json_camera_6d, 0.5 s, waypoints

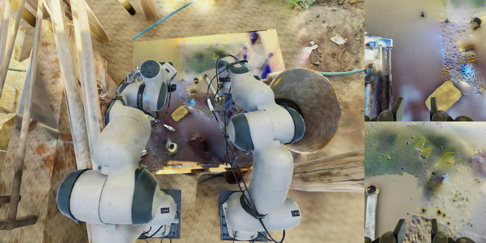R 289 -277 1193, -10 -31 95, 97 -25 2, 35. L -91 -159 1008, 6 6 100, 100 0 -6, 35. Camera 1150, -6 -34 -94
{"right": {"position": [0.289, -0.277, 1.193], "rotation": [-0.226, -0.920, -0.321, 0.969, -0.246, 0.023], "gripper": 0.035}, "left": {"position": [-0.091, -0.159, 1.008], "rotation": [-0.001, -0.998, 0.058, 0.998, -0.005, -0.057], "gripper": 0.035}}

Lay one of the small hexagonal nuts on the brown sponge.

{"right": {"position": [0.331, -0.329, 1.186], "rotation": [-0.115, -0.944, -0.308, 0.993, -0.114, -0.019], "gripper": 0.035}, "left": {"position": [-0.035, -0.261, 1.160], "rotation": [-0.012, -0.977, 0.215, 0.998, -0.024, -0.057], "gripper": 0.035}}
